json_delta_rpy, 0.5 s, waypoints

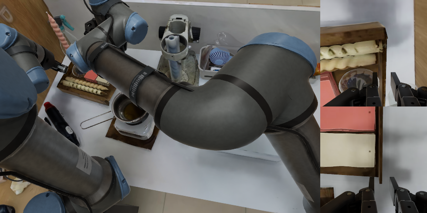R 570 296 77, 1 8 -100, 99 -16 0, 23. L 498 525 86, 33 7 -94, 22 96 15, 21. Camera 74 -14 753, 42 16 -89, 17 -98 -9

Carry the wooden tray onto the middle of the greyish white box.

{"right": {"position": {"x": 0.2, "y": 3.4, "z": -26.1}, "rotation": {"roll": 0.1, "pitch": 0.0, "yaw": 0.1}}, "left": {"position": {"x": 7.3, "y": 1.3, "z": -20.4}, "rotation": {"roll": 1.2, "pitch": 0.6, "yaw": 0.0}, "grip": 0.23}}
